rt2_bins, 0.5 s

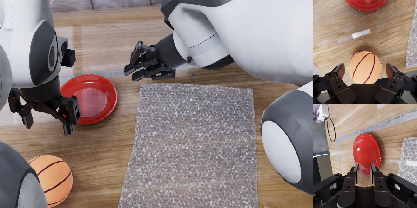R 659 54 132, 13 74 -66, -11 -65 -75, 22. L 505 249 165, -19 7 -98, -33 -94 0, 79. Camera 43 74 894, 56 -7 -83, -12 -99 0

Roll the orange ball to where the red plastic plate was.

1 128 128 128 128 128 128 188 128 128 128 128 128 128 18
